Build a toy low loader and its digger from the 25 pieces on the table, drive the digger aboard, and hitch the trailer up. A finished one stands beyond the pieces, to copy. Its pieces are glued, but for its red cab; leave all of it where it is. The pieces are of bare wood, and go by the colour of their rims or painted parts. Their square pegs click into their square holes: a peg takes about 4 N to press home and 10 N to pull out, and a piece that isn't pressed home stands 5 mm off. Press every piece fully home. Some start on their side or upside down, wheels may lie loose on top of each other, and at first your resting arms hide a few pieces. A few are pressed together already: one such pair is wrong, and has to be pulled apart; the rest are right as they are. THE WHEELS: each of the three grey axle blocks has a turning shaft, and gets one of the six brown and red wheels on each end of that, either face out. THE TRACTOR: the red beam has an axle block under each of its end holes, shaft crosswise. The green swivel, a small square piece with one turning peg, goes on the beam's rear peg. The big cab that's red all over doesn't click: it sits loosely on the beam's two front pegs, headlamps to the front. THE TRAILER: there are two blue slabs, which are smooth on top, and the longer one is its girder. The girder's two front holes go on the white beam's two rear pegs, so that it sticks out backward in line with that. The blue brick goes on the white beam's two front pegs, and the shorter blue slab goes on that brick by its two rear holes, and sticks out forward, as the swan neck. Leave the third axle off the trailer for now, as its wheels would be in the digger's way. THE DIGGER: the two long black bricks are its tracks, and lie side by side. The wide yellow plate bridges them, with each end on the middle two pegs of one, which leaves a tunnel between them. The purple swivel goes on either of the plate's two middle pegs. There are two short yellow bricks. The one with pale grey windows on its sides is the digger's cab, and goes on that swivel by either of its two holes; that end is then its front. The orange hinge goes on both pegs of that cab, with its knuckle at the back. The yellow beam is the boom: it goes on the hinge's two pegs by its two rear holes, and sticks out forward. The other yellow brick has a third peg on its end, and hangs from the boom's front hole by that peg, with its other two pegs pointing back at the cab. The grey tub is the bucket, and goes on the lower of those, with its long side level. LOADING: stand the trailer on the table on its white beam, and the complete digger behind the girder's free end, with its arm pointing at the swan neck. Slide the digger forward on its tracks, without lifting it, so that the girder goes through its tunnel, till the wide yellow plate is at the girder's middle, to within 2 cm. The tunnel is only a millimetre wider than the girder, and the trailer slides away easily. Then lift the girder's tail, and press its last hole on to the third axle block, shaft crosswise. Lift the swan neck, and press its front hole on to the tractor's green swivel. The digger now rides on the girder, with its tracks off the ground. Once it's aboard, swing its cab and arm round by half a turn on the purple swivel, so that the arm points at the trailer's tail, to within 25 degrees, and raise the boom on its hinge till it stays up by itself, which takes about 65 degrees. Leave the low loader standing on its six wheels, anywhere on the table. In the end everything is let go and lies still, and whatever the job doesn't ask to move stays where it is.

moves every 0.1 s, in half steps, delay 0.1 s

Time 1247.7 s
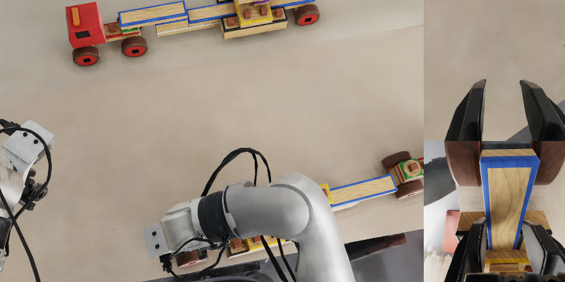C572 R502720284524597507475499597031e524648280 L431706300510599513582499443030e432653254

R496506498
R496506498
R498506498
R498504498
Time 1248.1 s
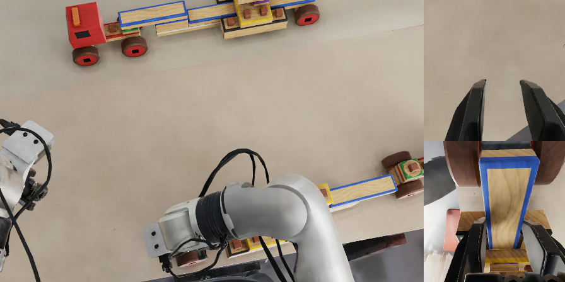C572 R502720284525597508475499597031e523648280 L431706300510599513582499443030e432653254

R498504498
R498504498
R498506498
R498504498
R498504498
R498504498
R498506498
R498504498
R498504498
R498506498
R498508496498500496490
R498508496499500494490
R499510494497502494490
R499512492495502493490
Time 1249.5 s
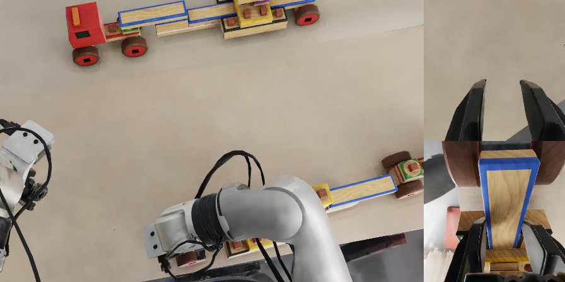C572 R502720284528596508476499597031e521648280 L431706300510599513582499443030e432653254

R499512494
R499512494
R499512494
R499512494
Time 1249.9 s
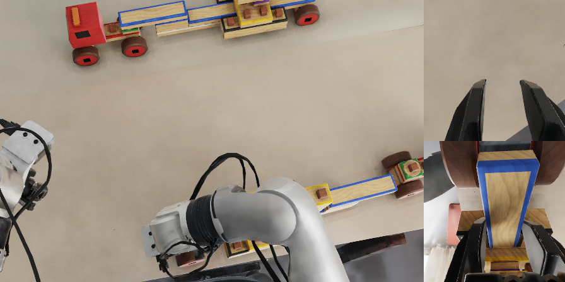C572 R502720284530595508477500597031e520649279 L431706300510599513582499443030e432653254

R497512492
R497512492
R499512492
R499512492
R499512494
R499512494
R497512492
R497512492
R499512492
R497514492
R497518490
R497520490
R497522490
R497522490
R497522490
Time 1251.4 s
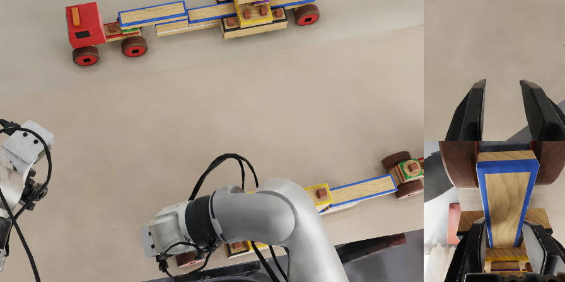C572 R502720284531595508477499597031e520649279 L431706300510599513582499443030e432653254

R497520490496498504490
R497520490496498504490
R497520490496496504490
R497520490494496501490
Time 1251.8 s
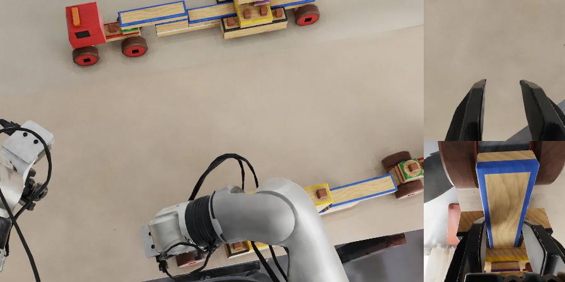C572 R502720284530595509477498597031e520649279 L431706300510599513582499443030e432653254

R497520490494496501490
R497520490494498501490
R497520490494498501490
R497520490494498501490
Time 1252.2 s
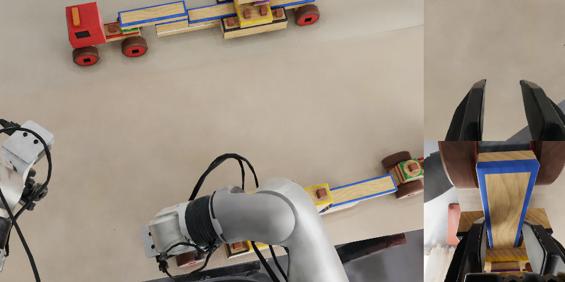C572 R502720284530595508477499597031e520649279 L431706300510599513582499443030e432653254

R497520490494498503490
R497520490494498503490
R497522488494496503490
R499514492496498502490
R498508496
R500502498498500500490
R500496500
hold
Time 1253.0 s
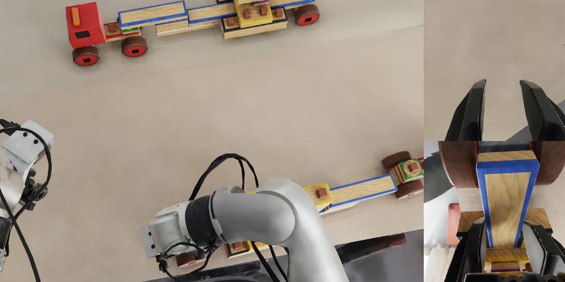C572 R502720284530595508477499597031e520649279 L431706300510599513582499443030e432653254

hold
hold
hold
R496498500
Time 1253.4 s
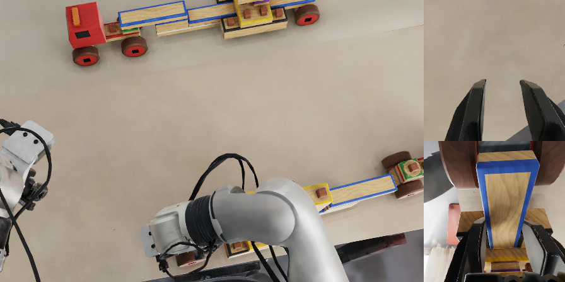C572 R502720284530595508477499597031e520649279 L431706300510599513582499443030e432653254

R494498499
R494498499
R492498499
R490498499
